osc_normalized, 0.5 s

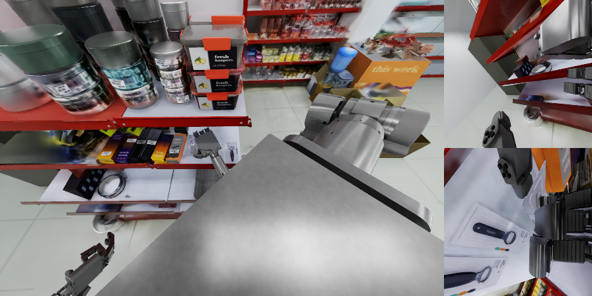R 469 -296 373, 39 -9 -91, -64 69 -34, 2, tips -58 -73 130, -62 -101 125, -34 -83 63, -6 -90 64. L 492 431 181, 85 45 -28, 40 -89 -22, 129, tips -62 47 147, -94 191 126, -74 219 119, -11 105 32. Base. Head -45 55. Camera 43 -43 1014, 42 -40 -81, -70 -71 -2

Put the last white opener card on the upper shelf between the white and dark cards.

[-0.007, 0.005, -0.016, 0.007, 0.005, -0.013, 1.00, 0.000, 0.000, 0.000, 0.000, 0.000, 0.000, -0.001, 0.001, -0.006, 0.000, 0.000, 0.000, 0.000, 0.000, 0.000, 0.000, 0.000, 0.000, -1.00, 0.000, 0.000, 0.000, 0.000, 0.000, 0.000, 0.000, 0.000, 0.000, 0.000, 0.000, 0.000, 0.000, 0.000, 0.000, 0.000, 0.000]
